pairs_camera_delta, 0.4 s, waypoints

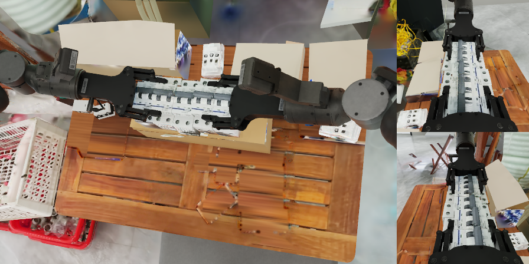R 24 -53 742, -84 -7 53, 18 -97 15, 52. L -74 -63 771, 99 17 -5, -17 97 -16, 52. Camera 866, -27 -24 -93

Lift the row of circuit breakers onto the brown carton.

R: position x=-5 y=+1 z=+3 rotation rx=+0.5 ry=-1.8 rz=-0.1 grip=-41 | L: position x=+9 y=+1 z=+4 rotation rx=+0.6 ry=+2.1 rz=+0.0 grip=-41
